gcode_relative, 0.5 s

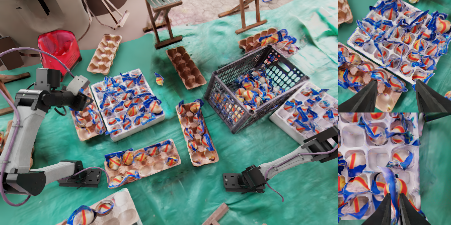R 240 -867 172, 27 -29 -92, -79 -61 -4, 10. L 284 341 292, 52 -30 -80, -50 -87 0, 46. Camera -132 -14 966, 47 -1 -88, 3 -100 2

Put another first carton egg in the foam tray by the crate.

T1 G91 G1 X0.1 Y-0.9 Z-1.9 A0.1 B0.1 C-0.1 S4.9
T2 G91 G1 X0.0 Y0.0 Z0.0 A0.0 B0.0 C0.0 S47.1
